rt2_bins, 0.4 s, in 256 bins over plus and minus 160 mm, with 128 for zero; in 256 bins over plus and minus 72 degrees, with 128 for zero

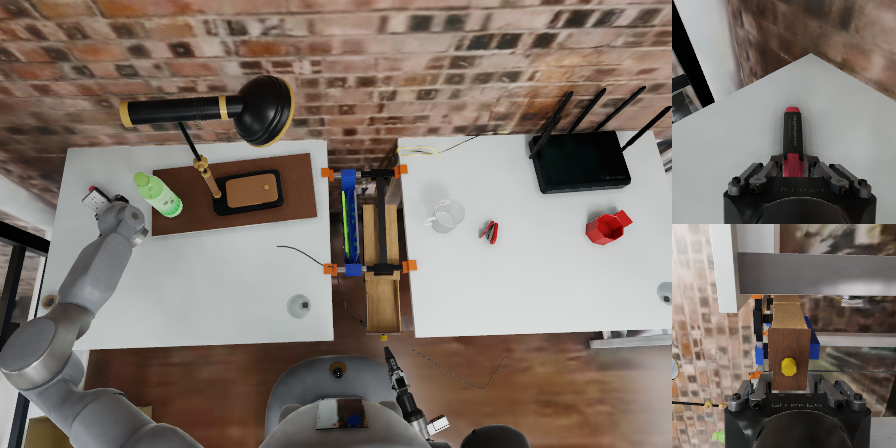R 182 -144 -88, 96 28 0, 0 -1 -100, 42. L 626 657 15, 47 54 -70, 75 -67 0, 24. Camera 168 5 1148, 31 -1 -95, -4 -100 0

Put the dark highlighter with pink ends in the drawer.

0 128 128 128 128 128 128 149 128 128 139 128 129 128 255
